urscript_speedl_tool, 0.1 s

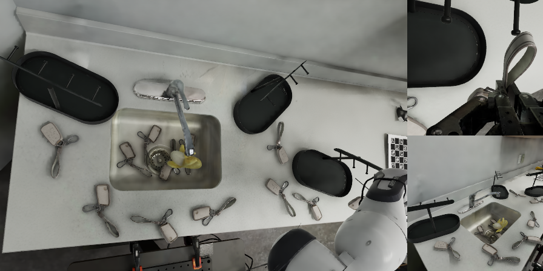R 940 699 -61, 44 88 16, 88 -40 -24, 9. Camera 1018, 35 92 17, 93 -36 0

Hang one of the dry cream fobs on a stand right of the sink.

speedl(in_tool([0.020, 0.001, 0.012, 0.00, 0.00, 0.00]), a=5)
rq_move(255)
